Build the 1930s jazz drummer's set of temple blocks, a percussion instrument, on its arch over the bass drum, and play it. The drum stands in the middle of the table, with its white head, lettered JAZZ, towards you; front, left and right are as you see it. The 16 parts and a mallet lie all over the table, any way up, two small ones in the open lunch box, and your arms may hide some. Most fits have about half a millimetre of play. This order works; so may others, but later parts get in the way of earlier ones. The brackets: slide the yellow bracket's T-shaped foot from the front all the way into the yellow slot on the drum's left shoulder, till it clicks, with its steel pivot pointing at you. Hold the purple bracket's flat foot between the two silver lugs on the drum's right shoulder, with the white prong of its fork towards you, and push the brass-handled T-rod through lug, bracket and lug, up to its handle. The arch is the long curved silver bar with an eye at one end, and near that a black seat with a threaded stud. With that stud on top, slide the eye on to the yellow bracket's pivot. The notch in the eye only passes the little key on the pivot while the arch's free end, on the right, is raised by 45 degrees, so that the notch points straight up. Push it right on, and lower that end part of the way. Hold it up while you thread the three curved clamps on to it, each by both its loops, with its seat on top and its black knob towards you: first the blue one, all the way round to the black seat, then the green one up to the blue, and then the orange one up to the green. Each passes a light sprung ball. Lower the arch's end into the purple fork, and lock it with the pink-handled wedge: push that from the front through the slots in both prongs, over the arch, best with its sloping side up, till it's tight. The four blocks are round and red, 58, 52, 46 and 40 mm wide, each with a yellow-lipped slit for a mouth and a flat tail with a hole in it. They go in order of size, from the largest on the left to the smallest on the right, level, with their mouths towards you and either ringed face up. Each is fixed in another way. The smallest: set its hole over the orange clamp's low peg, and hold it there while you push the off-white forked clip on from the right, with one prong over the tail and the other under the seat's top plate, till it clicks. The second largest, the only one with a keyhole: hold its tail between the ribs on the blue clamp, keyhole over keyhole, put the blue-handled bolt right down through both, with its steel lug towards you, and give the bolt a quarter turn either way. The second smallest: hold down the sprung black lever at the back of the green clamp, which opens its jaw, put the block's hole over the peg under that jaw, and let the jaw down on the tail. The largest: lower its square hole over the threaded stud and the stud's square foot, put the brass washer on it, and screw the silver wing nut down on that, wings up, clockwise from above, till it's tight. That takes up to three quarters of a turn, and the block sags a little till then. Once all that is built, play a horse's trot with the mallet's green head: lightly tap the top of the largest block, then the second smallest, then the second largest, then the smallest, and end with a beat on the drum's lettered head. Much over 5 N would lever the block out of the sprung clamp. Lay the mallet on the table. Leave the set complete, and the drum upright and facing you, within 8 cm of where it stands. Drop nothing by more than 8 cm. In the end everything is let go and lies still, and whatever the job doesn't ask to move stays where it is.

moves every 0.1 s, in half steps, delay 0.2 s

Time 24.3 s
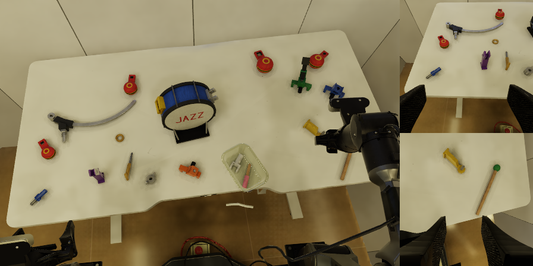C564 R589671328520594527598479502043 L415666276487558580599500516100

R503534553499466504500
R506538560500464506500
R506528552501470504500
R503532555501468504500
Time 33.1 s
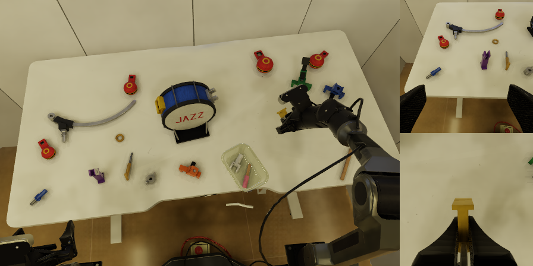C564 R561695362479586546587496549010 L415666276487558580599500516100

R454454558521512514492
R446448564524514517492
R460456551519510514492
R459454549518512516492
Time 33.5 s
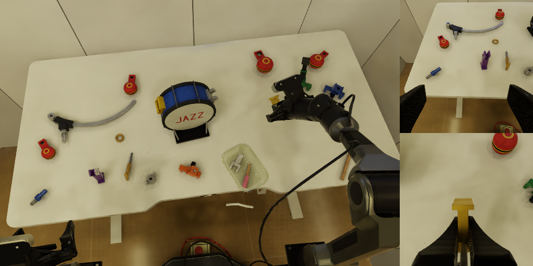C564 R554690370475579556590498543010 L415666276487558580599500516100

R452450551520514518491
R444442559522516523491
R460452545518512518491
R459450542516512517491
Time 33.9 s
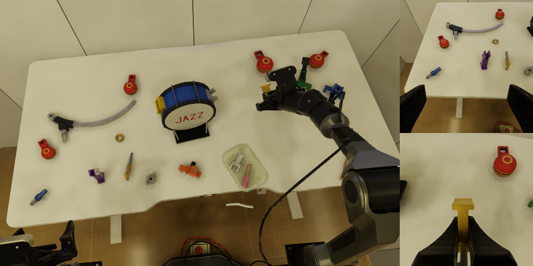C564 R546685377472572564593503537010 L415666276487558580599500516100

R452446542517514520491
R447440547518518524491
R439434545519518526491
R437432544518520530491
